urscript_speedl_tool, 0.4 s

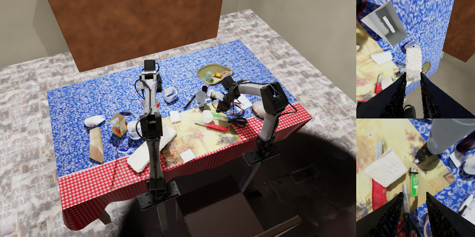R 256 1165 941, -37 93 9, 30 2 95, 45. L -107 993 963, 16 82 54, -10 -53 84, 28. Camera 1233, 0 80 60, 100 0 0

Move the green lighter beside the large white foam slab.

speedl(in_tool([-0.001, 0.001, 0.001, 0.00, 0.00, 0.00]), a=5) # right
rq_move(134) # right
speedl(in_tool([0.071, 0.006, 0.046, 0.05, -0.05, -0.55]), a=5) # left
rq_move(189) # left
